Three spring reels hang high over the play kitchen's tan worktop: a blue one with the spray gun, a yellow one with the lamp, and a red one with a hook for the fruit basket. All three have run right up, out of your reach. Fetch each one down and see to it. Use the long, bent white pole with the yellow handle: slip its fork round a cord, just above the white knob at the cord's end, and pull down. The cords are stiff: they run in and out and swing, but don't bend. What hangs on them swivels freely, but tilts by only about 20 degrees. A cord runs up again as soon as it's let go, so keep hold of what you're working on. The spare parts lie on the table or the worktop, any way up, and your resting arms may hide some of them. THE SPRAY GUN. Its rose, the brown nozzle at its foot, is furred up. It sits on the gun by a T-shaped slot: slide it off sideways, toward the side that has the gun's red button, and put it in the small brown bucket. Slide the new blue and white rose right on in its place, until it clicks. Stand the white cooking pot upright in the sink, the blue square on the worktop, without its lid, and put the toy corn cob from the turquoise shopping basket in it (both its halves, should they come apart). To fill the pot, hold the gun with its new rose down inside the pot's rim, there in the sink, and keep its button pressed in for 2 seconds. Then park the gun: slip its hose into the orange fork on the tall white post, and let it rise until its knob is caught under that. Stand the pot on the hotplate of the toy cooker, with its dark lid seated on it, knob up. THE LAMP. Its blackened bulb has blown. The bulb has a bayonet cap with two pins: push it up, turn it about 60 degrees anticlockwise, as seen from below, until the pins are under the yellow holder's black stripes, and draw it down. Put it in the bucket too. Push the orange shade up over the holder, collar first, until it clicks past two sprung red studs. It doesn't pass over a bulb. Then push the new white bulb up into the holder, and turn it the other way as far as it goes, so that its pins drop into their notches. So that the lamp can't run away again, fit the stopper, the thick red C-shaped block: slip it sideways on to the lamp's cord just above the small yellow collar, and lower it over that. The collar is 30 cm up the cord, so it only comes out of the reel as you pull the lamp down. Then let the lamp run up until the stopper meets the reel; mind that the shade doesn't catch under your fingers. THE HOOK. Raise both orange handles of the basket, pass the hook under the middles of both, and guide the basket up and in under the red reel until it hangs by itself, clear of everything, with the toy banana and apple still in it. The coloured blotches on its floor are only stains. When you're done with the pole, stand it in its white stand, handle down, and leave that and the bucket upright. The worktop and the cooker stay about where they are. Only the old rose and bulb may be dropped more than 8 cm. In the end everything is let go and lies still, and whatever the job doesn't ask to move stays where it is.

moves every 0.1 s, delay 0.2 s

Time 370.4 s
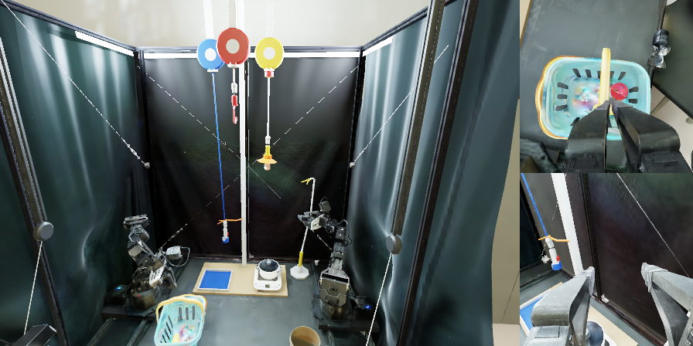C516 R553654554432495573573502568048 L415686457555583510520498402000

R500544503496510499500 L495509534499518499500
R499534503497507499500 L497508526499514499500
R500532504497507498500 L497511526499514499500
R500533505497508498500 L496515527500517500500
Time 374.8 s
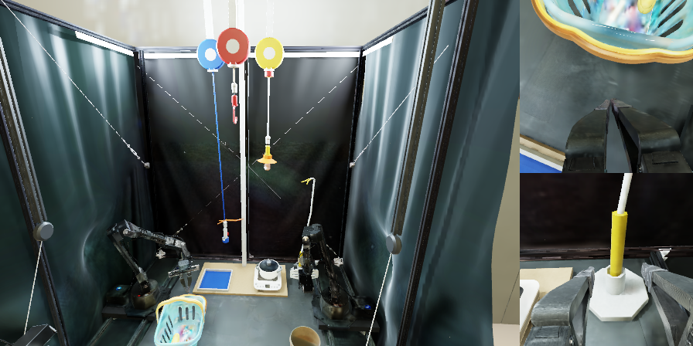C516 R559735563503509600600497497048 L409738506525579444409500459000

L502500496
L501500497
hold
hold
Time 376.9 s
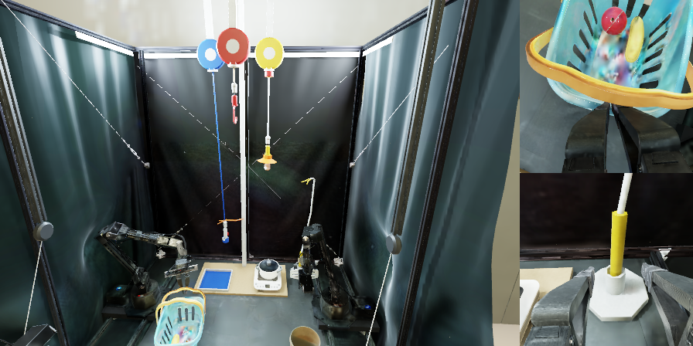C516 R559735563503509600600497497048 L412723487524578442409497458000

L508481480
L507486483
L507489485
L507489485
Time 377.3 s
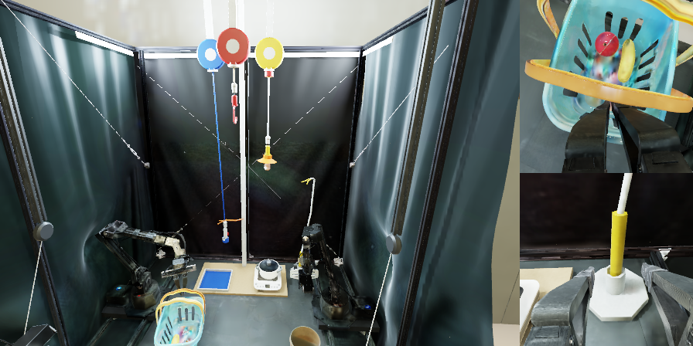C516 R559735563503509600600497497048 L413716478524578442409497460000

L507490488
L507492492
L507493493
L507493493
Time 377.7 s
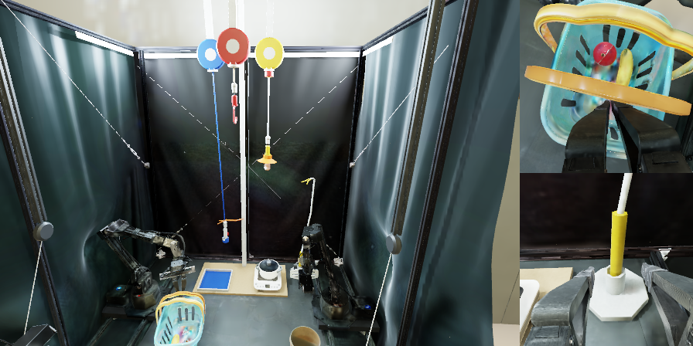C516 R559735563503509600600497497048 L413714473524578442409498460000

L507493493
L507494493
L506494494
L505495496
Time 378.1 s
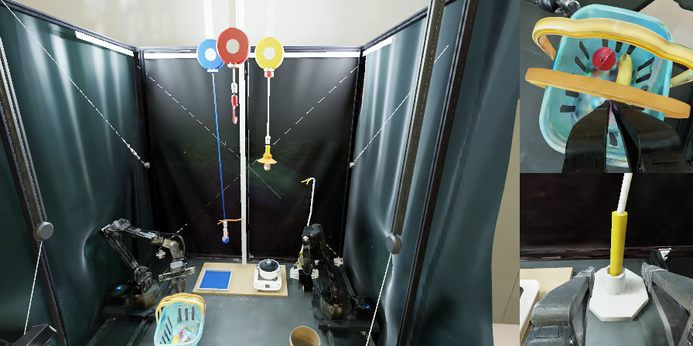C516 R559735563503509600600497497048 L414714470524578442409498460000

L505495499
L506495501
L506495501
L506495501
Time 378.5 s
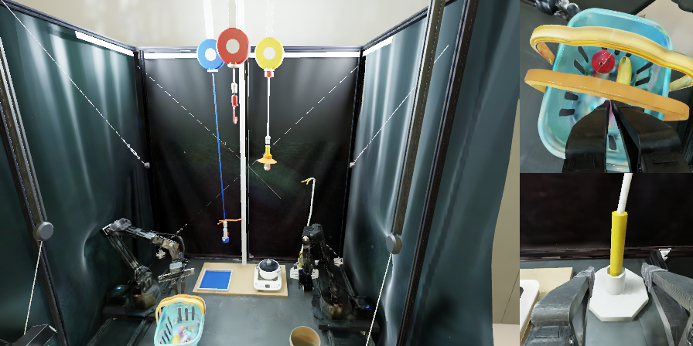C516 R559735563503509600600497497048 L414714468524578442408498460000

L506495501
L504496501
L502498501
L501498501
hold
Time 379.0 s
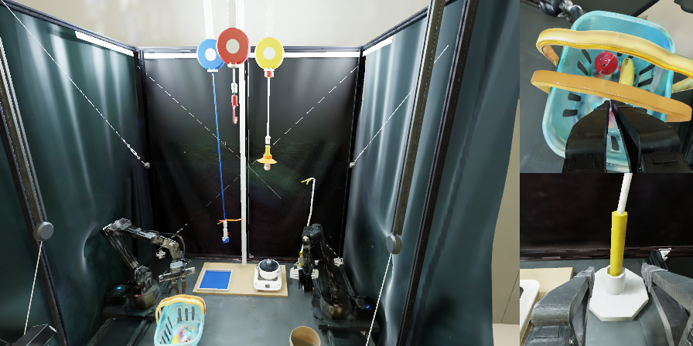C516 R559735563503509600600497497048 L415713468525578443409500459000

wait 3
R501501514499499500500 L498499511
R502501524498498500500 L497500520
R505500526498499500500 L498501523
R501500523 L497501520
R497500520 L495502517
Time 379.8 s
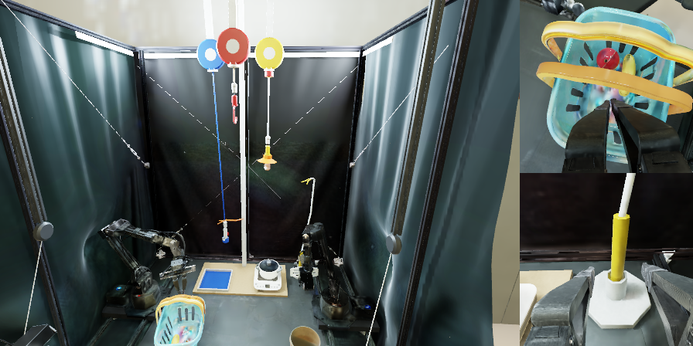C516 R560736568502511599600497499048 L415712472526578443409500459000

R497500518 L495503516
R498500516 L496503514
R498501513 L496504511
R498502510 L496504507
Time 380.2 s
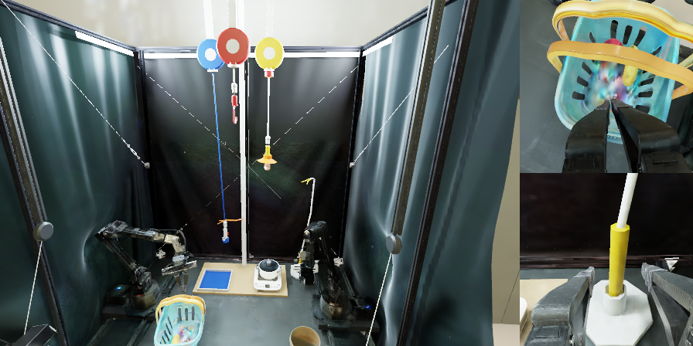C516 R561736574500511599600497500048 L415711478526578443409501459000

R498501510 L497504504
R499501510 L497504501
R500501511 L497504501
R500502510 L497504500
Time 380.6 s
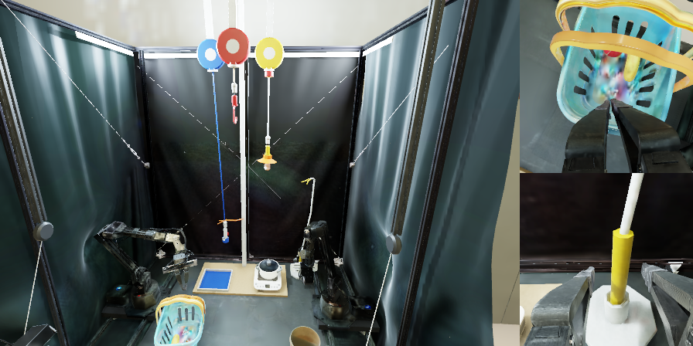C516 R560736577500511599600497500048 L415711481526578443409501459000

R499501507 L497504500
R499501504 L498503500
R499500503500500500460 L499502500
R499501503500500500460
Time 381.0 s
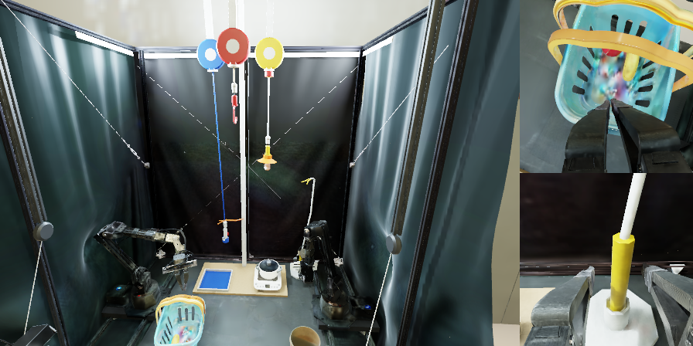C516 R560736579500511599600497500048 L414712481526578443409500459000

R500500503500500500465
R499500502500500500482
R500499502501500500482
R501500502500500500482
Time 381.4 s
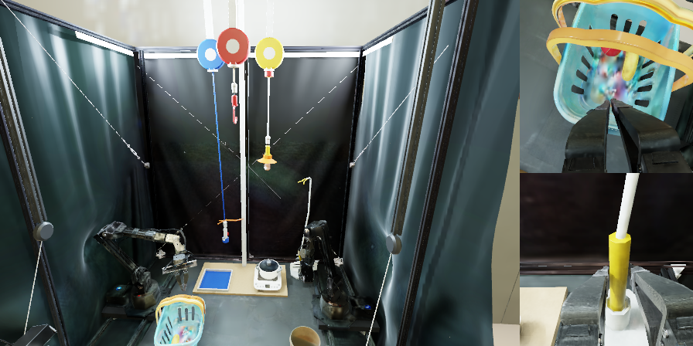C516 R560737579500512599600497501018 L414712481526578442409499459000

R501499502
hold
hold
hold
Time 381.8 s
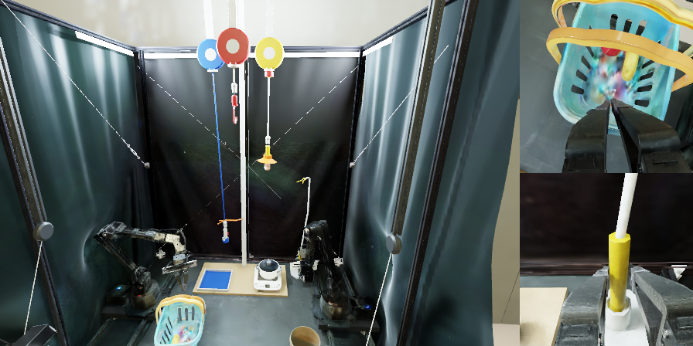C516 R560737579499512599600497501018 L414712481525578442409499459000

hold
R501482500
R501465500
R500452499
R501451498
R496457491501506501490
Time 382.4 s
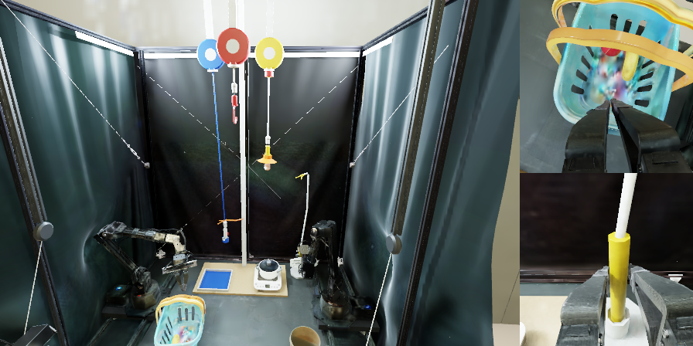C516 R560729580500511599600496501018 L414712481525578442409499459000

R490462486501512501490
R472459488501514502490
R464452493501517502490
R460448499501517502490
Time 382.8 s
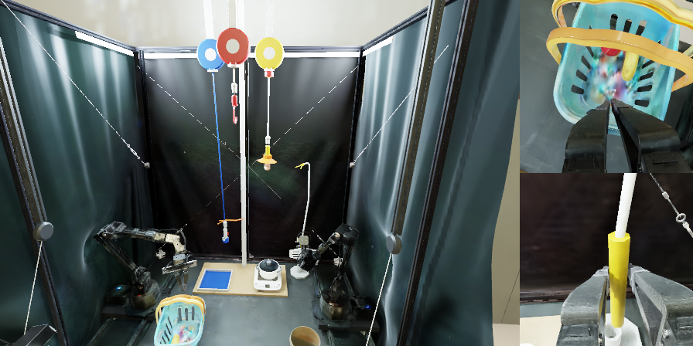C516 R560714578511510599599494490018 L414712481525578442409499459000

R458447502501515502490
R457448503501512501490
R456448504501510501490
R453447504502507501490
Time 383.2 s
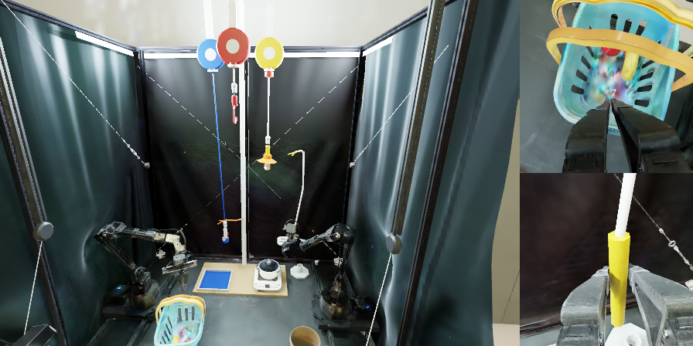C516 R549696579531509595595494469018 L414712481525578442409499459000

R452447503502504501490
R452446502
R452445502502499501490
R451445501503496501490
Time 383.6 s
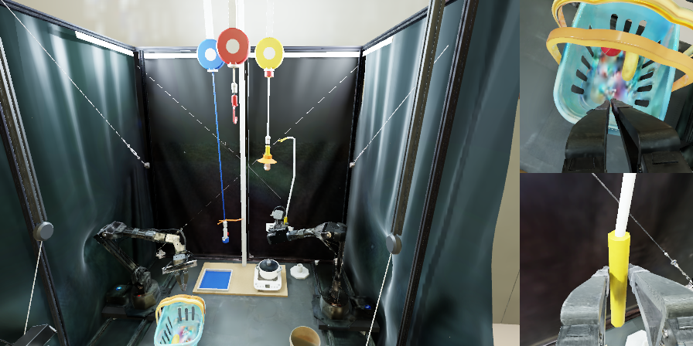C516 R535678582541509591591494459018 L414712481525578442409499459000

R451444499503494501490
R451443497503491501490
R451442496503490501490
R450442494504486501490
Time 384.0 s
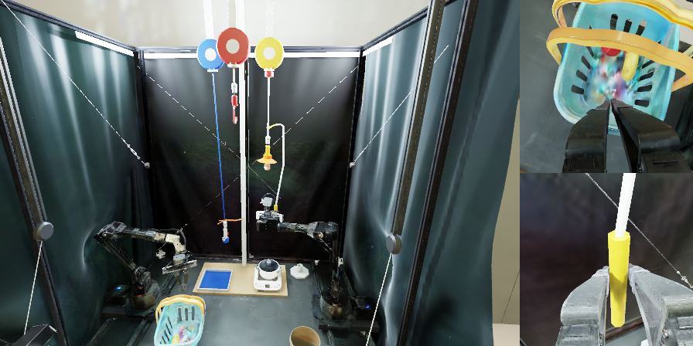C516 R521661584539508592592493461018 L414712481526578442409499459000

R450443492504484501490
R450442488504481502490
R451442485503479502490
R453445480503476502490
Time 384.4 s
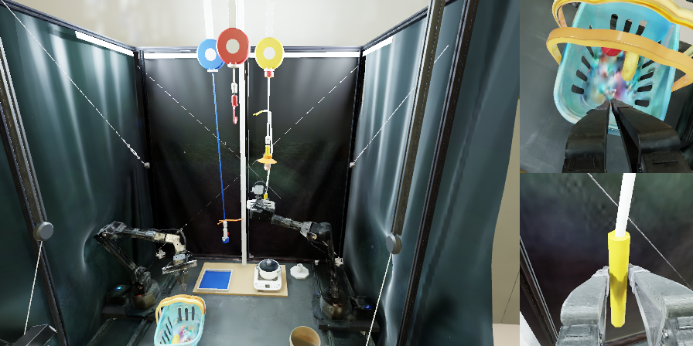C516 R506643584526507596596491475018 L414712481526578442409499459000

R455448477503475502490
R459452474503475502490
R462456471502475503490
R466461467502475503490
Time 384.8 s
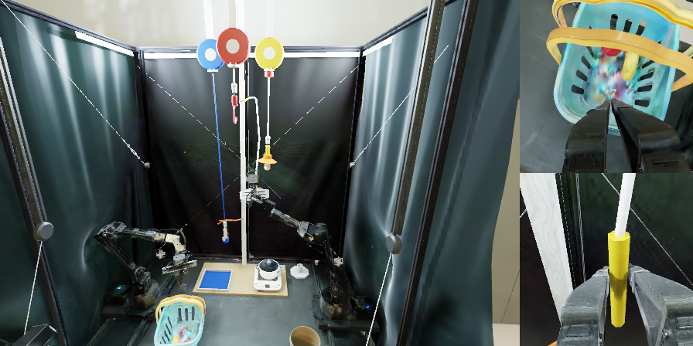C516 R491627581501506600600491500018 L414712481526578442409499459000

R468464464502475503490
R473466461502475503490
R480467460502475504490
R491472469502483505490
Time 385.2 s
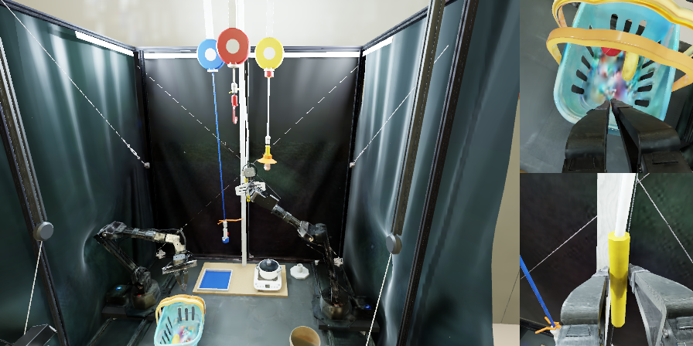C516 R479617573474507596596490527018 L414712481526578442409499459000

R495475470502484504490
R494482470501484502490
R494482469501484503490
R496485475501488503490
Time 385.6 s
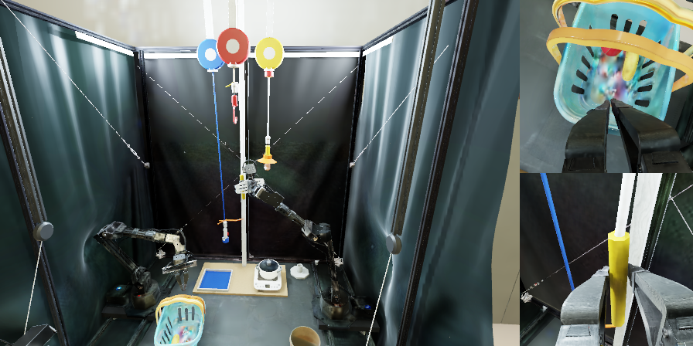C516 R473612565455506589589491545018 L414712481526578442409499459000

R497487478502490503490
R499488479502490503490
R499488479501490502490
R499488480501491502490
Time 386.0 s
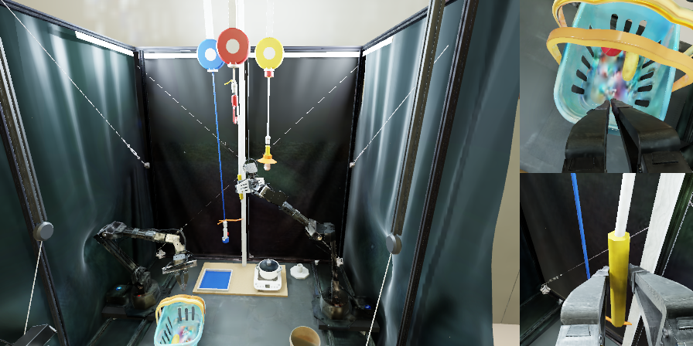C516 R471610559445505583583491556018 L414712481526578442409499459000

R499489481501492502490
R499490482501492503490
R498489481501492503490
R499490483502493502490
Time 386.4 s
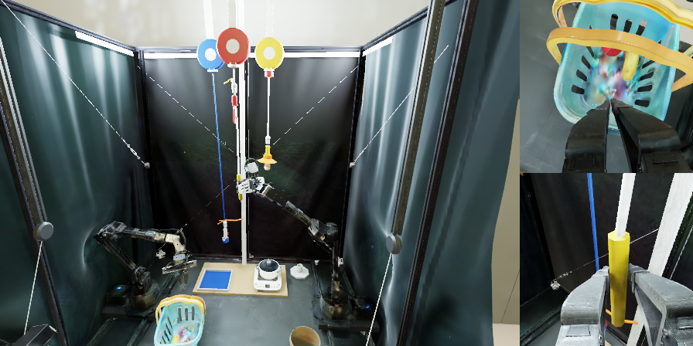C516 R470609556438506579578491562018 L414712481526578442409499459000

R500490487501495502490
R501491489501497502490
R501491490501497503490
R502490491501498503490
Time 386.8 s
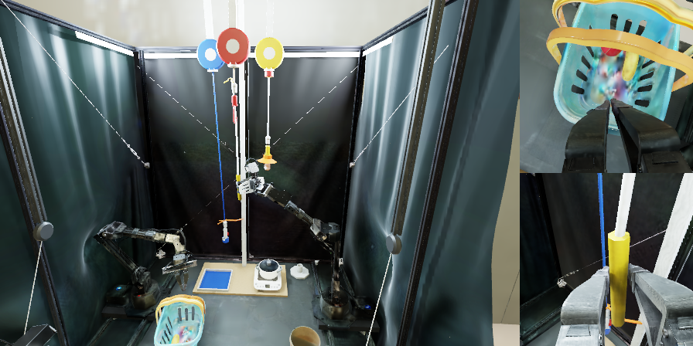C516 R470608554435506576575491565018 L414712481526578442409499459000

R501491490501498503490
R501492492501498502490
R501494495
R501496499
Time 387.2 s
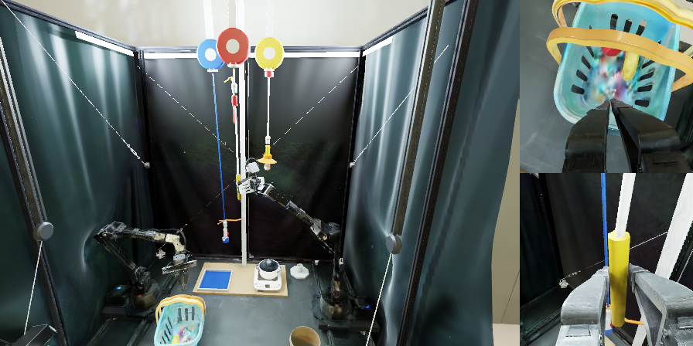C516 R470607552434504575574491566018 L414712481526578442409499459000

R501498499
R501498499
hold
hold
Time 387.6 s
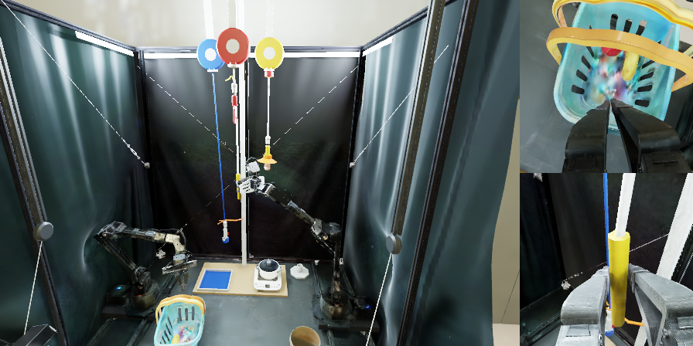C516 R470606552433503574574492567018 L414712481526578442409499459000

hold
R501499488500500501490 L502484502499495497540
R503498477500500502490 L504470504498489493540
R503500475 L505466505498488492538
R502503475 L507463505498487491519
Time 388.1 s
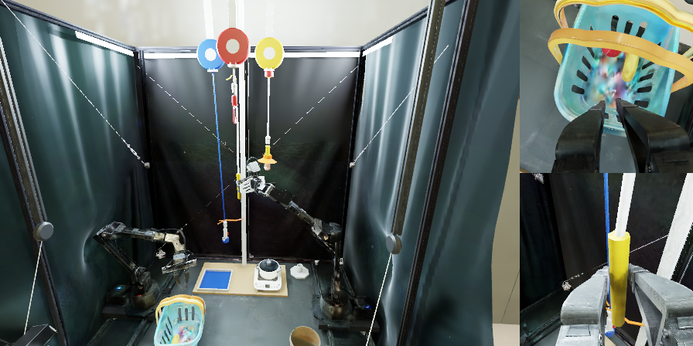C516 R470605549433502574574492567018 L414710481528577443410500456020

R503504476500502500490 L508460505498486490506
R502505479 L508463504499488491500
R500504477 L508462503499488490500
R500504477 L508459502499488490500
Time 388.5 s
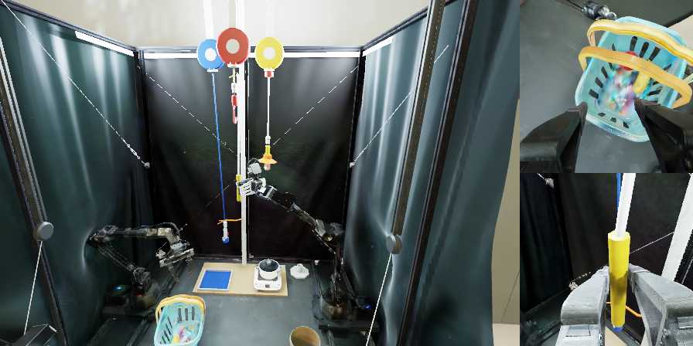C516 R471604539433501574574494567018 L416698482545572447420506441048

R499505480 L507463502499489491500
R498504478 L508462502499489490500
R498503477 L509459502498487490500
R496504479 L508462501499489490500
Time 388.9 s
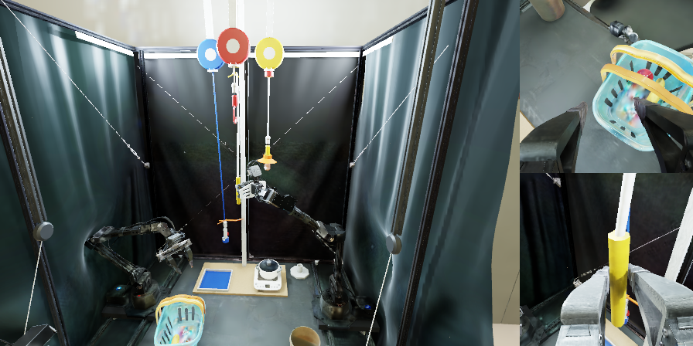C516 R471604531433501574574494567018 L418687484559566453431511429048

R494508479 L508461501499489490500
R495510480 L510458503499487489500
R495511483 L509462503500489490500
R494522489 L509461502500490489500
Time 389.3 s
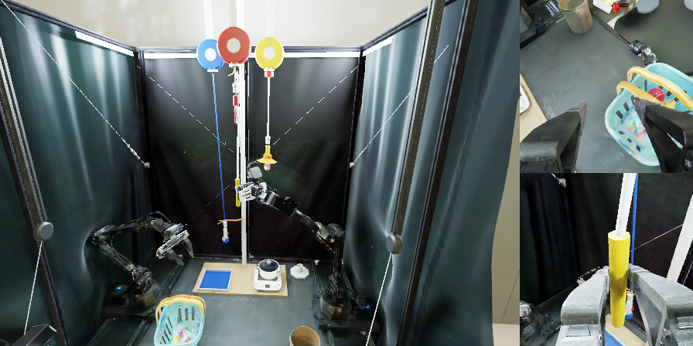C516 R472604523433501574574495567018 L421675484572558462445515418048

R493535496 L510458505500487489500
R495531499 L509464503500490491500
R499532500 L510464502501490490500
R499538498 L512461505501487490500
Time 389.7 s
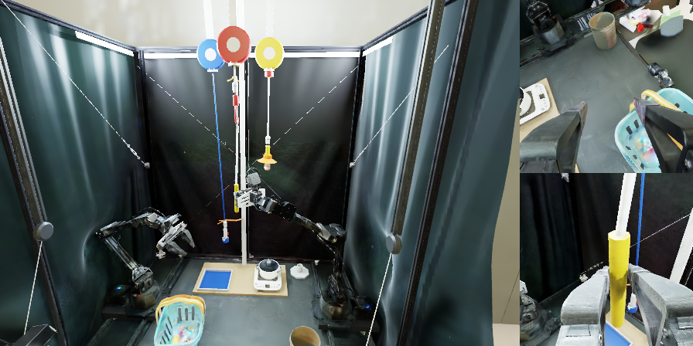C516 R470610520433501574574495567018 L424662485582550472459516410048

R498536497500500499490 L510464502501490491500
R498539495 L510465503501490491500
R497544494500501498490 L512465506500488491500
R498548493 L511462504500488490500
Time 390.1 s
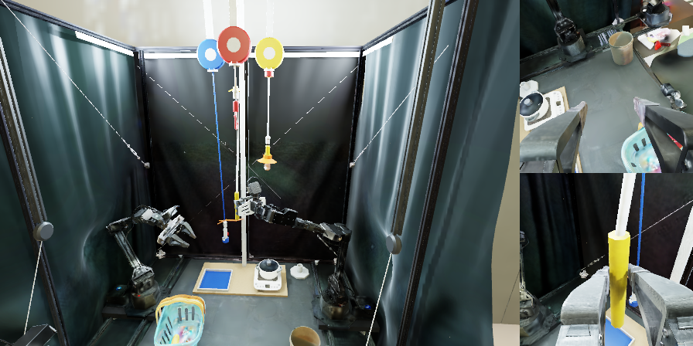C516 R471620519433500574574496567018 L427652485589541482473518405048

R498536496500501497490 L508472502501493492500
R499536496500501497490 L508473503501492493500
R499541495 L510469505500489492500
R499548494 L511464504500488491500
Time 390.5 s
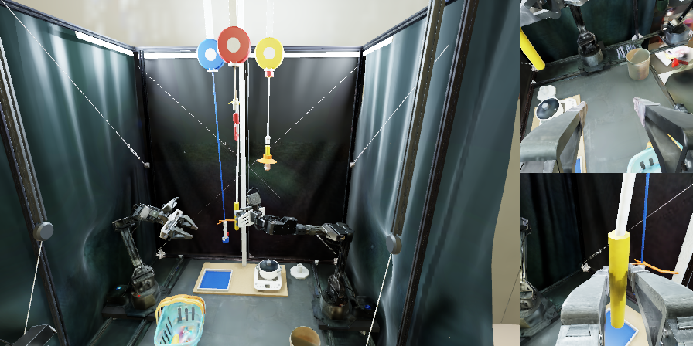C516 R470631517432501574574497568018 L430642486594534493486518403048

R498537496500501497490 L508472502500492493500
R499537495500501497490 L509472504500492493500
R499541496 L511469505499490492500
R500549494 L512465506499488490500
